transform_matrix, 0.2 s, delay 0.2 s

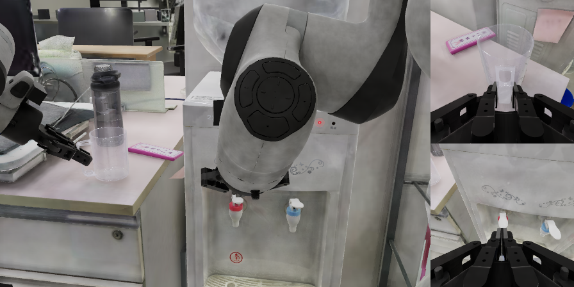R 276 -35 96, 75 16 -64, 21 -98 0, 1. L 443 311 60, 43 -64 -64, -82 -58 2, 17. Camera -335 -98 399, 92 15 -35, 16 -99 0
right matrix: 0.628 0.205 0.750 0.276 0.130 -0.979 0.159 -0.035 0.767 -0.003 -0.641 0.096; gripper: 0.001
left matrix: 0.378 -0.818 0.434 0.443 -0.514 -0.575 -0.637 0.311 0.770 0.017 -0.637 0.060; gripper: 0.017

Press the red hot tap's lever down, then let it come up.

right matrix: 0.629 0.204 0.750 0.276 0.129 -0.979 0.159 -0.035 0.767 -0.003 -0.642 0.096; gripper: 0.000
left matrix: 0.367 -0.822 0.434 0.447 -0.527 -0.569 -0.631 0.317 0.766 0.003 -0.642 0.054; gripper: 0.000
